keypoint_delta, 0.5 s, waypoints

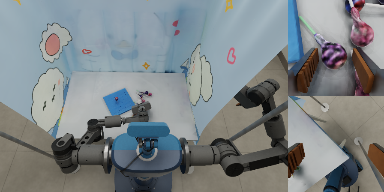R 520 847 475, -1 95 30, 71 22 -67, 68. L -6 1205 621, -6 80 60, 95 -13 28, 36. Camera 1229, 2 86 50, 100 -2 0

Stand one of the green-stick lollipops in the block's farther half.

R500500500 L500502501476504493524497508
